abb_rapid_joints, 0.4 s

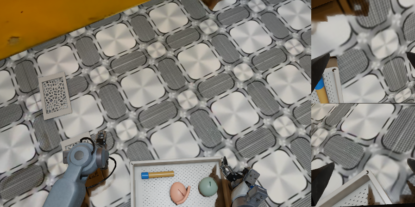R joints -64 29 -40 112 72 35 48, 320 -259 155, 77 -6 -64, -30 -91 -28, 100. L joints 85 -67 -27 -117 -111 -23 -71, 320 261 154, 32 0 -95, 93 17 32, 100. Camera 109 38 1167, 39 4 -92, 11 -99 0
T_ROB_R: MoveAbsJ [-64.5,29.3,-40.3,112.4,71.8,35.1,48.3], vmax, fine, tool0;
T_ROB_R: g_MoveTo 100.3;
T_ROB_L: MoveAbsJ [85.0,-67.5,-26.8,-117.1,-111.3,-22.8,-71.3], vmax, fine, tool0;
T_ROB_L: g_MoveTo 100.3;

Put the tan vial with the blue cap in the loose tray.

Stop;
